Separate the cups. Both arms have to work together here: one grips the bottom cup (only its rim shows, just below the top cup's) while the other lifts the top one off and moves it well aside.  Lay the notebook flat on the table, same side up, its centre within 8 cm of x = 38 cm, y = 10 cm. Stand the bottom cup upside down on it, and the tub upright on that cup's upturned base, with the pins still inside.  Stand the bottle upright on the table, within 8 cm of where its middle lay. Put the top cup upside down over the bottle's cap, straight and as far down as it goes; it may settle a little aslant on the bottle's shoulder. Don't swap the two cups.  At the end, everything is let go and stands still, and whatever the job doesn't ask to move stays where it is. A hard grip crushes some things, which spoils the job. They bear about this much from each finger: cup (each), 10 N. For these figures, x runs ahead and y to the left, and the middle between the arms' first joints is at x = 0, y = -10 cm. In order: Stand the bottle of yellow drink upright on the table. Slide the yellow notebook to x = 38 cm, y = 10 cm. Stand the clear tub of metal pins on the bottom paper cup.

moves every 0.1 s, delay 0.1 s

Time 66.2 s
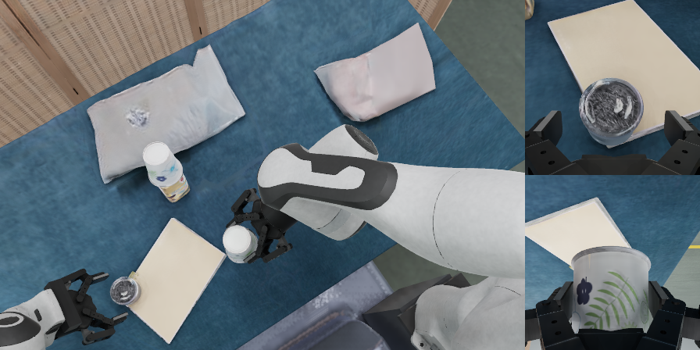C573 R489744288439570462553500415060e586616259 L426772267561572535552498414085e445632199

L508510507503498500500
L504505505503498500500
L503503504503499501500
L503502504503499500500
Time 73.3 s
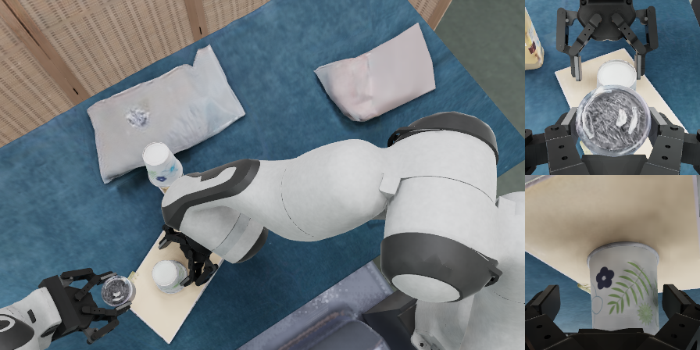C573 R453769282439570461554501416085e552635282 L433748268561569538553501415053e467620198

R562465524497501499500 L553489525
R559472520497501499500 L543493517497498502490
R554477516497501499500 L533498510497497502490
R538483506497501499500 L519506502497496502490
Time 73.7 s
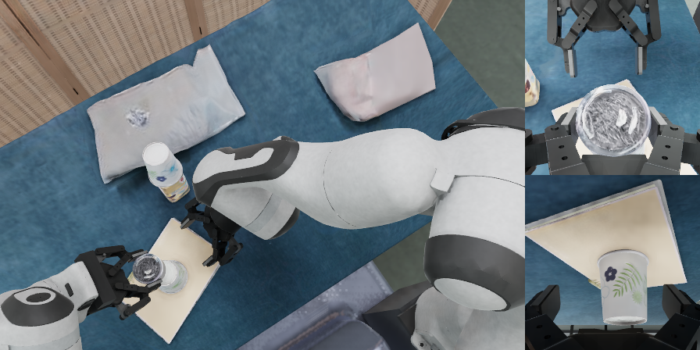C573 R466762291439569462554501416085e563628279 L447746278562569538551502414053e474618201

R525488498497500499500 L510513497497496501490
R515491493497500499500 L505511495497496500490
R510493491497500499500 L503507496498497500490
R508493492497501499500 L503504498499497499490
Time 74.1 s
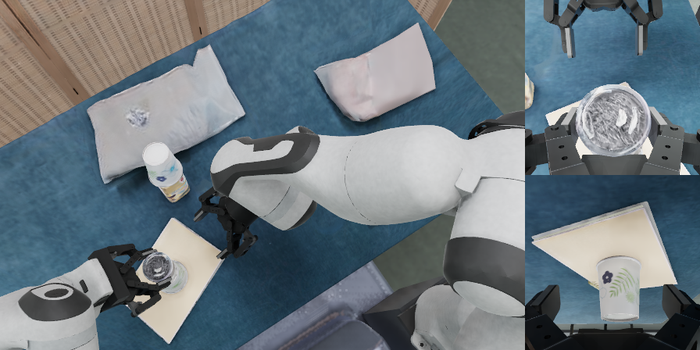C573 R472760293439569462554501416085e567625277 L450749278560570538552501414053e476618201

R508493493497501499500 L503502499
R507494495 L503502499
R506495497 L503502498
R503496499 L503502498
